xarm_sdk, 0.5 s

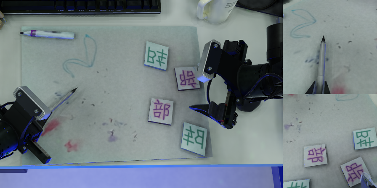R 312 -189 126, 19 67 -71, 96 -28 -1, 88. L 282 115 31, 63 -60 -50, -70 -71 -3, 8. Camera -2 -1 874, 37 -9 -93, -1 -100 9
right.set_servo_cartesian([312.1, -189.4, 126.4, -179.4, -44.4, 73.2])
right.set_gripper_position(846)
left.set_servo_cartesian([282.4, 114.8, 31.0, -176.5, -60.1, -47.8])
left.set_gripper_position(76)

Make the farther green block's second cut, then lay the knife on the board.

right.set_gripper_position(850)
left.set_servo_cartesian([282.9, 117.5, 14.4, -180.4, -61.2, -41.3])
left.set_gripper_position(0)
